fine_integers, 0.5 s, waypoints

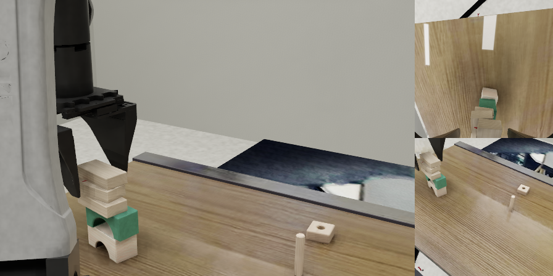R 274 164 91, -1 -1 -100, 99 -15 -1, 66. Camera -187 -228 337, 83 46 -32, 48 -87 0
27416,16399,9087,-23793,-20473,254,6597

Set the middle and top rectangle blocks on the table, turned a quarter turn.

27266,16424,8875,-23961,-20264,255,6598
